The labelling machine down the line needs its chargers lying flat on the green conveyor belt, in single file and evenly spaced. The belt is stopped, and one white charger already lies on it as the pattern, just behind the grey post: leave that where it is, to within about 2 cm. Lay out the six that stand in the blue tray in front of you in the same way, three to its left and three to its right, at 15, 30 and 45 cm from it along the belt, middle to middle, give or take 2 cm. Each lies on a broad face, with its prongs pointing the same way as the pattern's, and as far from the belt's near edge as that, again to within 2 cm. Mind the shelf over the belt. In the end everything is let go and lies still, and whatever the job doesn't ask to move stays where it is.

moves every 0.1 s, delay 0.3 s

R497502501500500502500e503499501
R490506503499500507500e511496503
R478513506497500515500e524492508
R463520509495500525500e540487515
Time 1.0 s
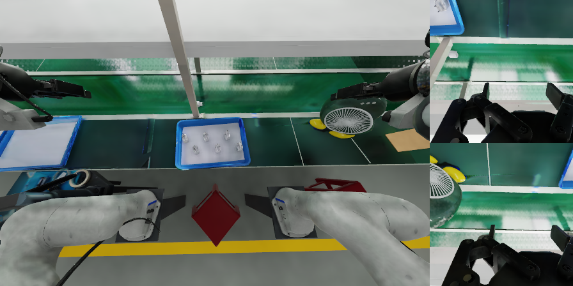C569 R606583323499588548400500498088e595538173 L387578322499586551400500499087e402539170

R448527512491501533500e555481525
R437533513487503539500e566477536
R429539513481505543500e571475548
R425544510475508545500e571473561
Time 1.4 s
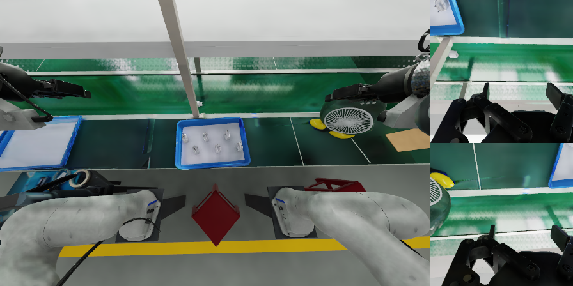C569 R599588323483588545402482498088e602536176 L387578322499586551400500499087e402539170

R423549506468512544500e567473573
R426553501461515541500e558474583
R430558496456518536500e547476590
R437563492452521530500e534478594
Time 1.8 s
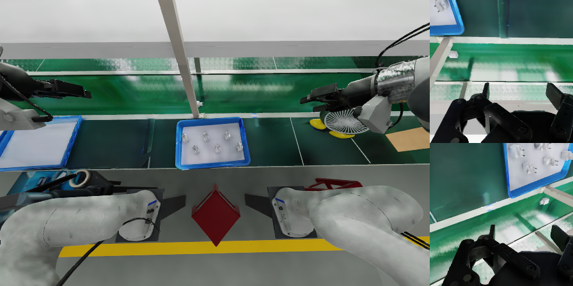C569 R578600325446580528420442512088e620531189 L387578322499586551400500499087e402539170

R446567489449523523500e520481595
R457571486449524516500e507483592
R468572484450525509500e495485587
R479571484453525503500e484487578
